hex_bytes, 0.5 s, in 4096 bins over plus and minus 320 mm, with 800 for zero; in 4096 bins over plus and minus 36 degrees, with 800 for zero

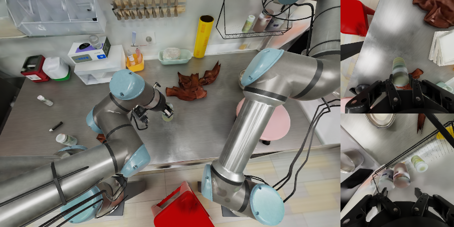R 555 414 840, 28 84 46, -87 2 49, 87. L -15 551 289, 32 91 26, -64 0 77, 50. Camera 746, 0 90 43, 100 0 0

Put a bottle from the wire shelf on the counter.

80080080080080080000084A80089B800800800E26
